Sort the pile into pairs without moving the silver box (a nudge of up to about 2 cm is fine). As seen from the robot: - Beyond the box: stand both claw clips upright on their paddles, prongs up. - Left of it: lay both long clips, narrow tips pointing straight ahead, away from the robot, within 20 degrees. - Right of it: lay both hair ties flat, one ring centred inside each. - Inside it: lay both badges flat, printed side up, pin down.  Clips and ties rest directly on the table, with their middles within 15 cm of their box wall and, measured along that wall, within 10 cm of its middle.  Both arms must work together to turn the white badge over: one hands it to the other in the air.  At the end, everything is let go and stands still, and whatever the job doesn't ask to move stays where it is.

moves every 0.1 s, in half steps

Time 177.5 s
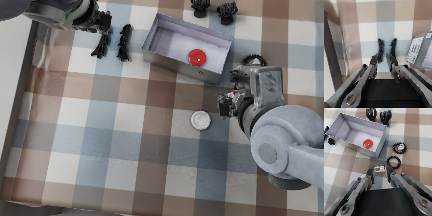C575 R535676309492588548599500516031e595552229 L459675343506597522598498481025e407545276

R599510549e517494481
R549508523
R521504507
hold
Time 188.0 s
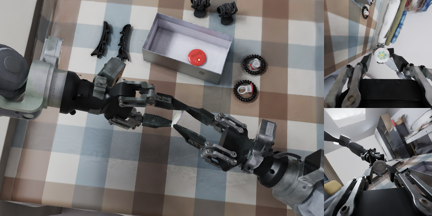C575 R502640287413481546537536585043e582577207 L502640285595528484531408524057e386546267

L502500496499500502473
L499500497500500500480
L499500497500500500491
L499500497500500500491
L501500498500500500491
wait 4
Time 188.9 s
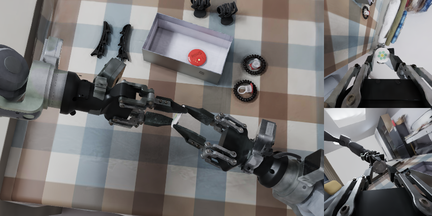C575 R502640287413481546537536585043e582577207 L502640285595529485532408524043e386546267

R500500500500500500519
R500500500500500500519
R500500500500500500515
R500500500500500500505
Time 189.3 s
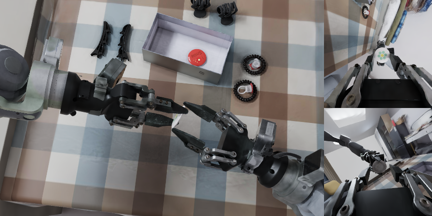C575 R502640287413481546537536585059e582577207 L503640284595528485532408524043e386546267

hold
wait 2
R522504490
R542510479
R560518476492510488500 L500514526513500514490
